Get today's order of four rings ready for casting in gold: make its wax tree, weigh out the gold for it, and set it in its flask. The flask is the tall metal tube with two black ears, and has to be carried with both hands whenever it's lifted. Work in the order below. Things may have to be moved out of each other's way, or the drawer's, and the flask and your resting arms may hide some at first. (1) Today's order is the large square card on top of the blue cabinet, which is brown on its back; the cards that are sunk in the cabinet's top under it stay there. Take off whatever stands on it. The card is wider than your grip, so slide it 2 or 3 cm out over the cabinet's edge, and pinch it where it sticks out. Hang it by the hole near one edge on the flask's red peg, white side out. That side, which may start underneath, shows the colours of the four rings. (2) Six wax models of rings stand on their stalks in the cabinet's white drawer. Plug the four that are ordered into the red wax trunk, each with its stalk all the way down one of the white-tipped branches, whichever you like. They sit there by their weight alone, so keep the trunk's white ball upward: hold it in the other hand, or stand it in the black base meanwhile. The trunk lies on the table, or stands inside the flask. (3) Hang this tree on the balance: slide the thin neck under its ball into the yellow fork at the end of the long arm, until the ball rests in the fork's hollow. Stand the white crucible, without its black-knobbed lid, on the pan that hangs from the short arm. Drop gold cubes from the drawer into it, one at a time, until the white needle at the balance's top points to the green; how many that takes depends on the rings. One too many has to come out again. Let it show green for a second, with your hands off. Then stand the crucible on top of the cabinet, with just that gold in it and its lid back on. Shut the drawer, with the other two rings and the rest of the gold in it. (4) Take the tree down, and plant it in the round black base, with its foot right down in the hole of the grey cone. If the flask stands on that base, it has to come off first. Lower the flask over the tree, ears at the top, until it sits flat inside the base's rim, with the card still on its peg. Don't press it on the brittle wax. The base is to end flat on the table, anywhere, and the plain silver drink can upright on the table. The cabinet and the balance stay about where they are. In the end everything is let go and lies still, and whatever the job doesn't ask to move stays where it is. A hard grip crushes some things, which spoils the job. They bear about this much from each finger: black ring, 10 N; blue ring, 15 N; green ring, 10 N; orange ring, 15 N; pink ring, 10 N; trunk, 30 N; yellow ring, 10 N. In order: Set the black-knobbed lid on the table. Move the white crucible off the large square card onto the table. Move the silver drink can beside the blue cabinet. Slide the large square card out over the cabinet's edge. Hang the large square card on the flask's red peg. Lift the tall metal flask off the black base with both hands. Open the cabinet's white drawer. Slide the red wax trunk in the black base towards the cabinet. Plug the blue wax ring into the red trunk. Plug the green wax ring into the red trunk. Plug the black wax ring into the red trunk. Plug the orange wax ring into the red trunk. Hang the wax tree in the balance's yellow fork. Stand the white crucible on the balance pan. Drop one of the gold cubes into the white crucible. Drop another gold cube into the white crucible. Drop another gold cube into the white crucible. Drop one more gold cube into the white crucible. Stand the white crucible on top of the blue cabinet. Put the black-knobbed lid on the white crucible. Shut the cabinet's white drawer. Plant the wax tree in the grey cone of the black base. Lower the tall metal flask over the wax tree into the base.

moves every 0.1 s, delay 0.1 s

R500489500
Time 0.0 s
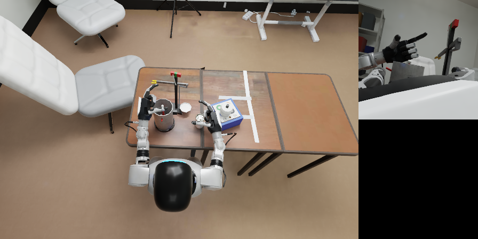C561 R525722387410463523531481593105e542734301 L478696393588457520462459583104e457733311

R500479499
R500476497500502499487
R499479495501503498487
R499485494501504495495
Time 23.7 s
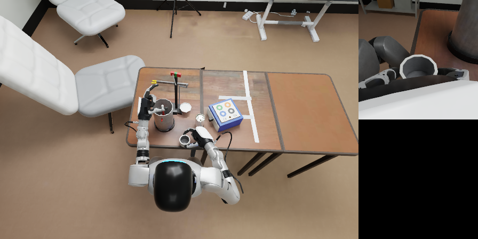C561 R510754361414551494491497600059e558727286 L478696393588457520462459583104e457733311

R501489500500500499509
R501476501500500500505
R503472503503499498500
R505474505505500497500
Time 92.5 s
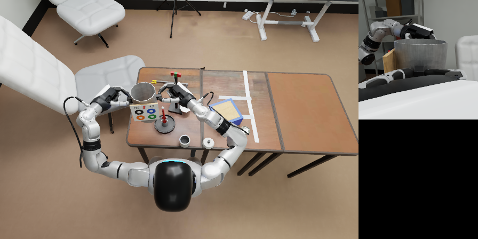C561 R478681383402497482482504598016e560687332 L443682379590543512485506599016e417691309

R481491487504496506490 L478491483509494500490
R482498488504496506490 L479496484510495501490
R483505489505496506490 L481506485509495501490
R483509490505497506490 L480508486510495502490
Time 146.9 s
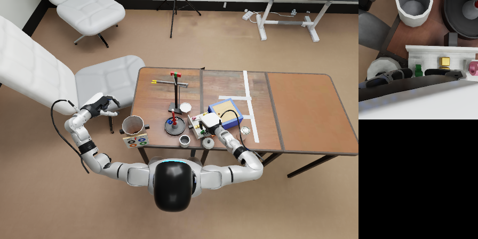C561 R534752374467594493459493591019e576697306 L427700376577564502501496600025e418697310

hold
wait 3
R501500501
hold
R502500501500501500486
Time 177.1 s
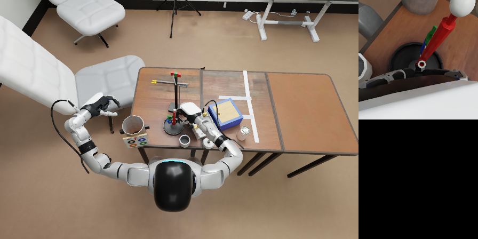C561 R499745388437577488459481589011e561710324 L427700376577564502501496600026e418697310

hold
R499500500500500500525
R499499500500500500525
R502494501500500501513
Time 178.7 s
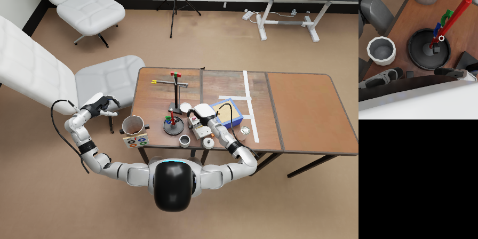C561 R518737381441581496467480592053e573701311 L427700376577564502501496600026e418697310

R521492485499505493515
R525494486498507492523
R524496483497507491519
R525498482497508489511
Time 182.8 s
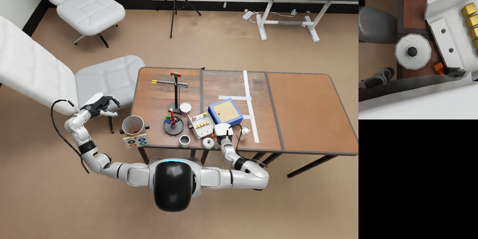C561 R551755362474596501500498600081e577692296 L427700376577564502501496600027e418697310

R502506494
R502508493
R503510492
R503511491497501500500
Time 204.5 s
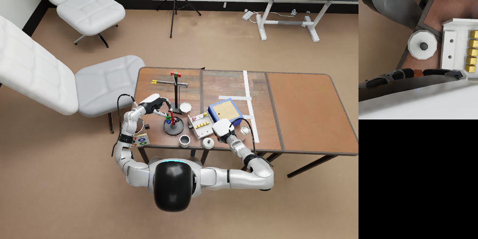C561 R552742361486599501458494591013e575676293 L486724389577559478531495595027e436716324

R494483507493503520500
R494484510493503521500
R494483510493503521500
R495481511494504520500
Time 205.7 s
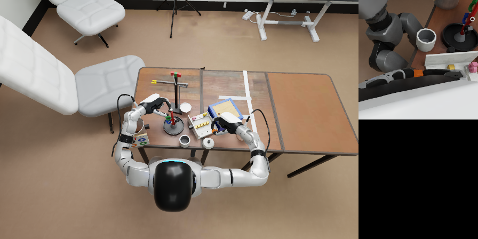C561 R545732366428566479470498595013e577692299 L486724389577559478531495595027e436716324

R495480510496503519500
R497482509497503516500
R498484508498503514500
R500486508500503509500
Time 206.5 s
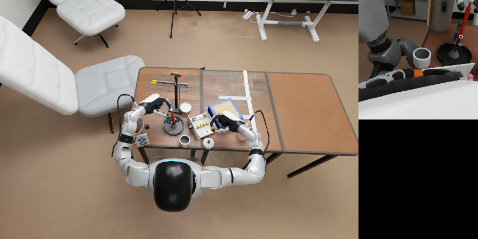C561 R544729368415546476474501596013e576697303 L486724389577559478531495595027e436716324

R500489506503502503500
R501492505503501502500
R500494503
R500496502
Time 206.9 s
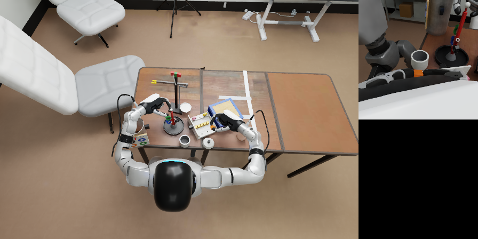C561 R544727369413545478475499597013e576697303 L486724389577559478531495595027e436716324

R500497501
hold
hold
hold
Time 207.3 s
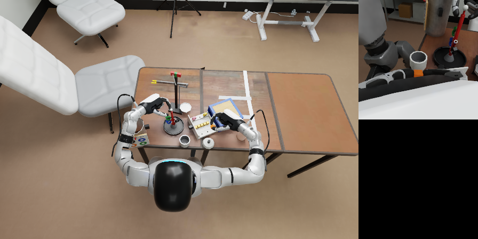C561 R544726369413545478475498597013e576697303 L486724389577559478531495595027e436716324

hold
L504503499
L509506498500500501500
L512508497
L512511497
L507510497
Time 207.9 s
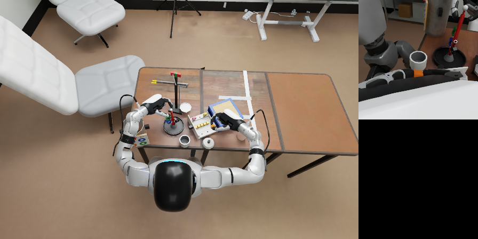C561 R544726369413545479475498597013e576697303 L489725389577560478531494595027e437717324

L502507499
L502506499
L503507498
L502506498
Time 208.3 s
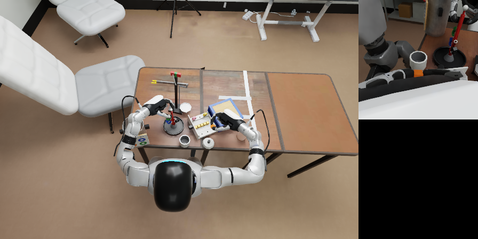C561 R544726369413545478475498597013e576697303 L491727388577560478531495595027e437718324

L501505498
L500504499500499500495
L500504499500499500495
L500503499499499500492
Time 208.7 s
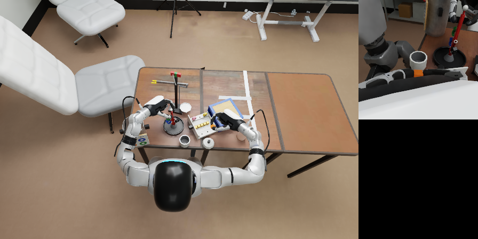C561 R544726369413545478475498597013e576697303 L491727388577560479531494595027e438719323

L500503499499500500492
L500503499499500500492
L500502499500500501493
L500502499500500501495
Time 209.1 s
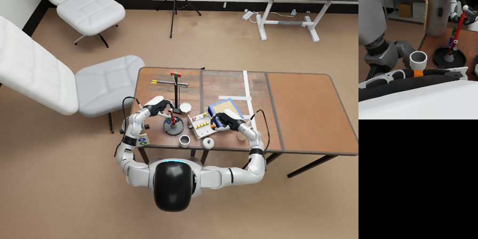C561 R544726369413545478475498597013e576697303 L491728388577560479530495595014e438719323

L500501499500500500495
L499501500499500500495
L499500500499500500495
L499501500499500500495
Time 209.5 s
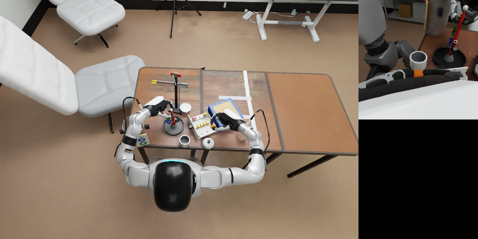C561 R544726369413545478475498597013e576697303 L491728388577560479531494595011e438719323

L499500500500500500506
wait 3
L500500500
L501499500500500502500
L502499500
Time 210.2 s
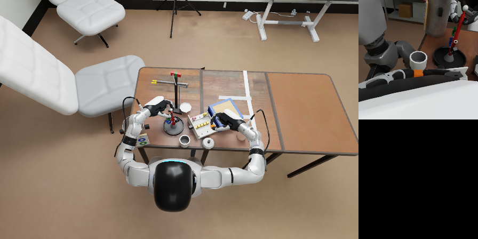C561 R544726369413545478475498597013e576697303 L491728388577560479531495595011e438719323

L504498500500500503500
L504497500501500503500
L505496499501500503500
L504494500502501503500
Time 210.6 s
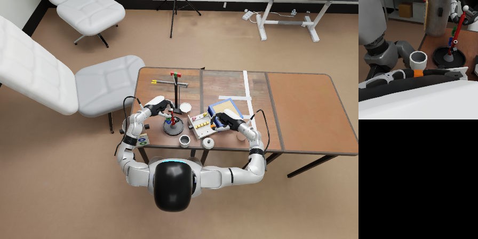C561 R544726369413545478475498597013e576697303 L491728388576562479530496595011e438718324

L504492500502501503500
L503489501
L503488502
L502488502
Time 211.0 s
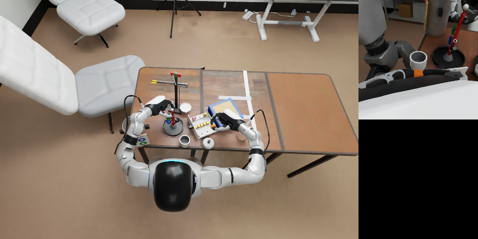C561 R544726369413545478475498597013e576697303 L492726388574564478530498595011e438718325

L502488502
L502486502
L502484502
L501481502
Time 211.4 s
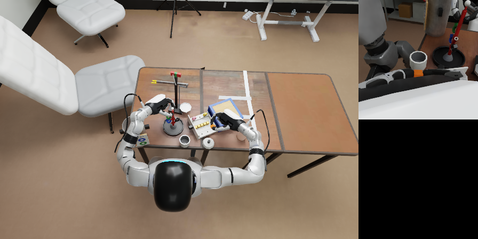C561 R544726369413545478475498597013e576697303 L492724388573564478531498595011e438716326

L501478502
L501474501
L501472499
L500469497
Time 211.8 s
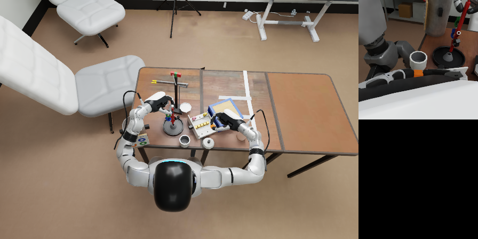C561 R544726369413545478475498597013e576697303 L492718388573565478531498595011e438713328

L499467496
L498467495
L499469495502499499500
L499479498
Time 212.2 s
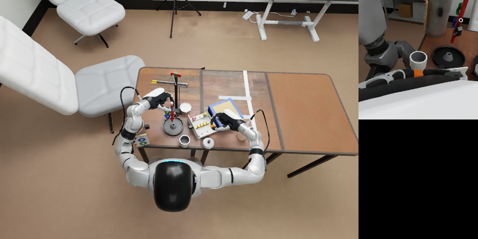C561 R544726369413545478475498597013e576697303 L492709386573565478531498595011e437709331

L500488500
L500493501
L500493501
L500493502
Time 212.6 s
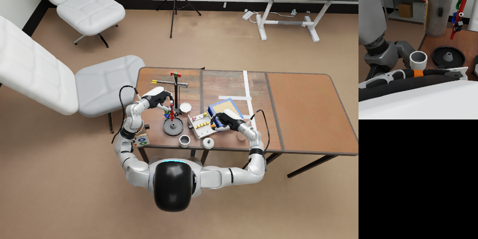C561 R544726369413545478475498597013e576697303 L491706386573565478530498595011e437707332

L500495502
L500497501
hold
hold
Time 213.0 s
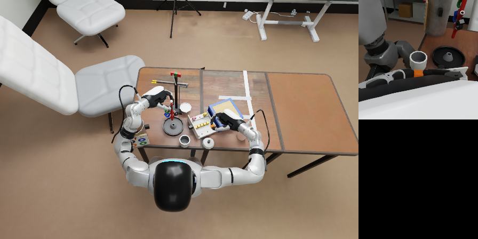C561 R544726369413545478475498597013e576697303 L491705386573565479530496595011e437707332

hold
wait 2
R494495502499501505500
R489490505498502510500
R482483509497503517500
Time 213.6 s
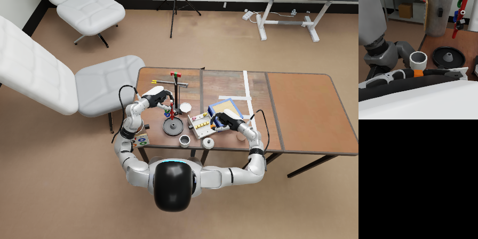C561 R543726369412543478475498597013e576697303 L492705386574565480530496595011e437707332

R479480512496504521500
R477478513495504523500
R477476513495504523500
R477477512495504523500
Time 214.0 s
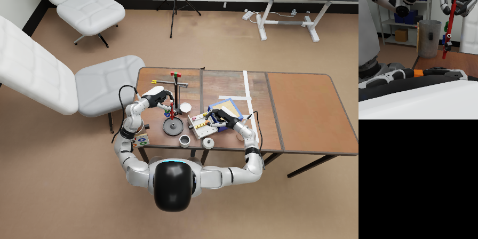C561 R536720373404520481480497598013e575700305 L492705386574565480530496595011e437707332

R477477513496504522500
R478480512496504522500
R479484511496504520500
R479487510496503520500
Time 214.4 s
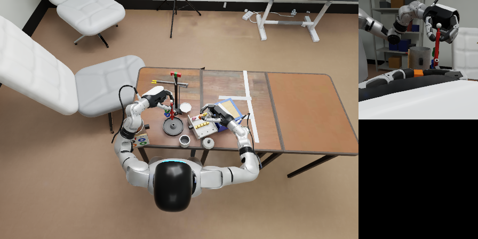C561 R528713378401494486486496599013e573704306 L492705386574565480530496595011e437707332

R480489510496503519500
R479491509495503519500
R479492508495502518500
R478493507496502518500
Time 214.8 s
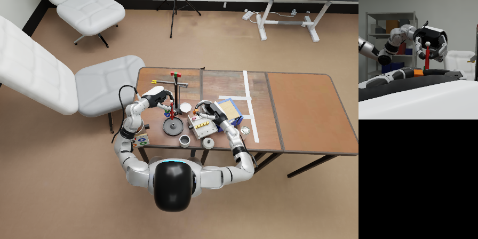C561 R522709383405470491492497600013e570710309 L492705386574565480530496595011e437707332

R480494508496502518500
R480494506497502516500
R482495505497501513500
R481497503498500509500
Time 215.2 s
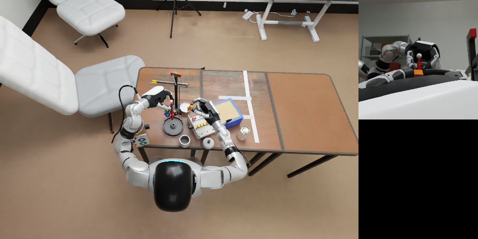C561 R516707387413451497497499600013e566716311 L492705386574565480530496595011e437707332

R478499501499500507500
R476502498500499504500
R475503496
R479503494501497499500
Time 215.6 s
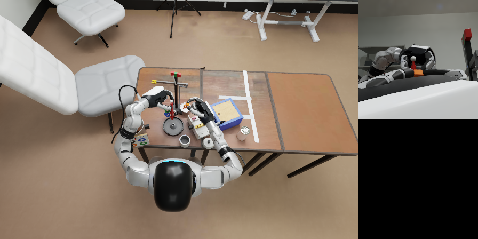C561 R511707389418443500500501600013e562719312 L492705386574565480530496595011e437707332

R481502495501498499500
R482502495
R481501494502497499500
R483500493502497499500
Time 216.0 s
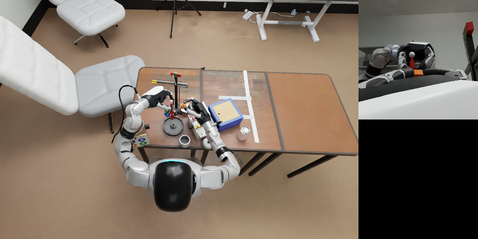C561 R508708389418443502500502600013e560720313 L492705386574565480530496595011e437707332

R484500494502497499500
R484500494501497499500
R484500494501497499500
R487500494501497499500
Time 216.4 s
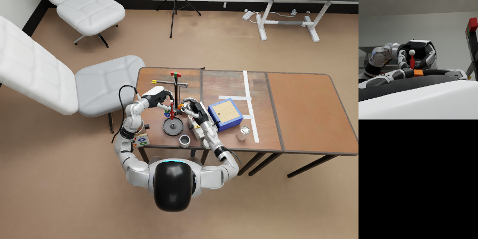C561 R505709389418443501500502600013e559721314 L492705386574565480530496595011e437707332

R488499493502497499500
R489499493502497499500
R489499493502497499500
R490498494501497499500
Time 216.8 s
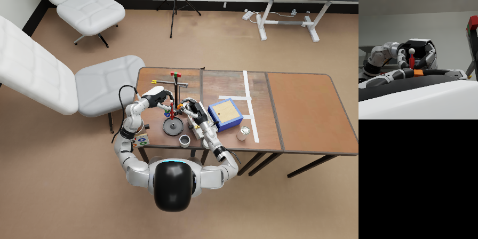C561 R504709389418443501500502600013e558721314 L492705386574565480530496595011e437707332

R491498494501497499500
R493499495
R495500496
R497500498
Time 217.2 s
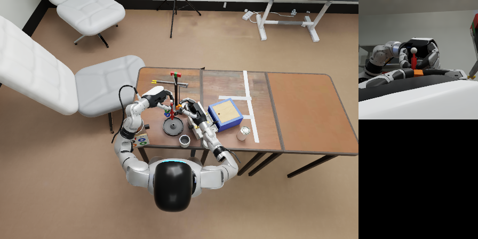C561 R502709388417444499498501600013e558721314 L492705386574565480530496595011e437707332

R498499499
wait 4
R500500500
R500501500501500499500
R500501499501501498500
R499502499502501497500
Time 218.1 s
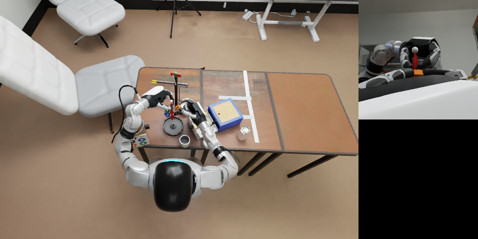C561 R501708388417444498497500600013e558721314 L492705386574565480530496595011e437707332

hold
R501502500
R501502500
R501503501
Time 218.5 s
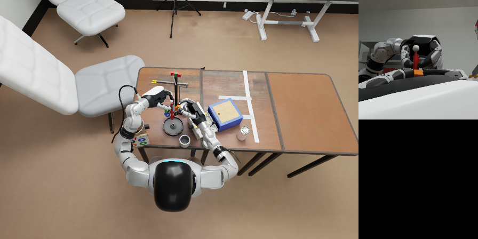C561 R501709387416446497498499600013e558721314 L492705386574565480530496595011e437707332

R499504500
R499505500
R498504499
R499505500
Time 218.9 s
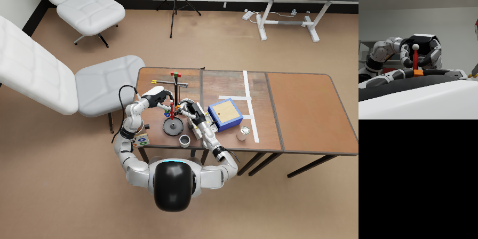C561 R500709387416446498498499600013e558722315 L492705386574565480530496595011e437707332

R499505499
R500504499
R500504499
R500503500
